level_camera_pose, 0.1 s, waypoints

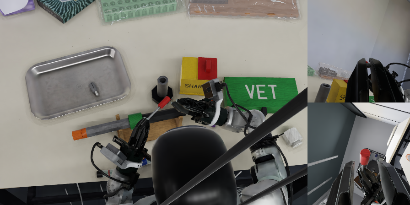R 60 731 404, -92 -38 13, -33 90 28, 28. L -22 719 345, 36 -58 73, 71 -33 -62, 5. Camera 908, 0 87 48, 100 0 0
R515683351408462513467590528028 L495680336536442573571467438005

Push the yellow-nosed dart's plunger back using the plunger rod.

R511681351408462512467590529029 L495680336537443574572468439000
